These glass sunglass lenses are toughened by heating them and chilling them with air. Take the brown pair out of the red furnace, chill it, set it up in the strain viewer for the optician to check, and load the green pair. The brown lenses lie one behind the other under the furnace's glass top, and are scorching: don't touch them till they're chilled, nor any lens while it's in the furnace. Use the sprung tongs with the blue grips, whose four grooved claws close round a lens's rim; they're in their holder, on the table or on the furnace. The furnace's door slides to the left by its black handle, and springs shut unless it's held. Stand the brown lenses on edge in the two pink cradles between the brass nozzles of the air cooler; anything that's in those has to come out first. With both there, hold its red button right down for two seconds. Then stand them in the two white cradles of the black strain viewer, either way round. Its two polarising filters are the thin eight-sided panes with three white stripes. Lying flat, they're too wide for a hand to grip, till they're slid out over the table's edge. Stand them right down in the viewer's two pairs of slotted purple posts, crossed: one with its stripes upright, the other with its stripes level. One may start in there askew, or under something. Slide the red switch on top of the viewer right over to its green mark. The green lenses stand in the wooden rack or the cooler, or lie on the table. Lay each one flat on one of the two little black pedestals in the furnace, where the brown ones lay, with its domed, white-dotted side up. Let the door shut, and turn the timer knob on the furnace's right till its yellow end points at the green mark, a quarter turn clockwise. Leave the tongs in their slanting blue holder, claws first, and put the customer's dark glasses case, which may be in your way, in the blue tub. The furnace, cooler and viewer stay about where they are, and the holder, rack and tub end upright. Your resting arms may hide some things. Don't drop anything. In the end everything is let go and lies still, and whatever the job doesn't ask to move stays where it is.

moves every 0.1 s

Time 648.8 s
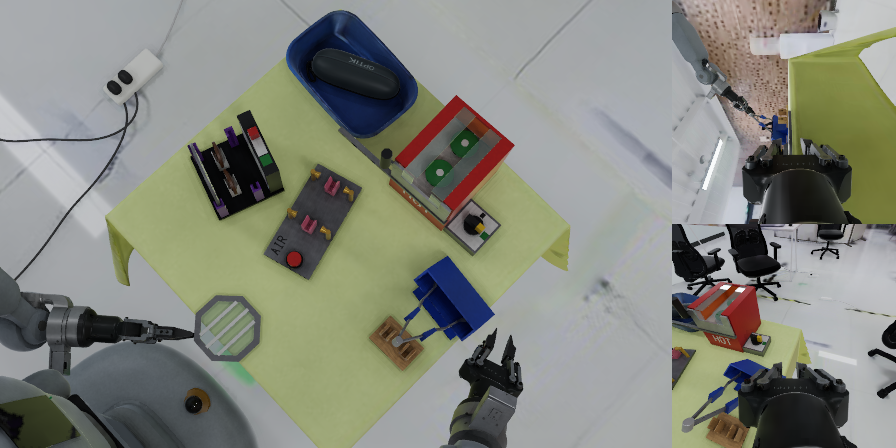C577 R564814285533567567589500455022e509735154 L436859286600500493500600500032e322788333

L510500500
L508500500e497503496
L508500500e496503495
L507501500
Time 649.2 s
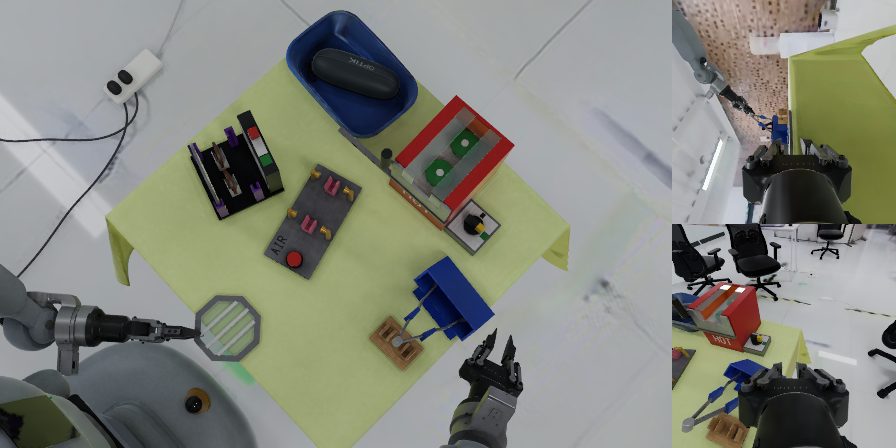C577 R564814285533567567589500455022e509735154 L439859286600499493501600500032e322789331

L507500499
L506500499
L504499500500500500468
L502500500500500500468
